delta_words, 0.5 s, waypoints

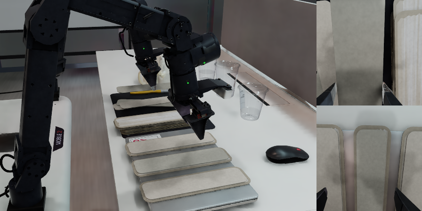R 84 369 716, 23 97 6, 29 -1 -96, 80. L -20 372 1023, 24 97 4, 22 -1 -98, 56. Camera 475, 0 40 92, 100 0 0

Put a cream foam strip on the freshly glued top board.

R right 0 L left 3 up 12 near 11 tipaway 1 ccw 3 close 3
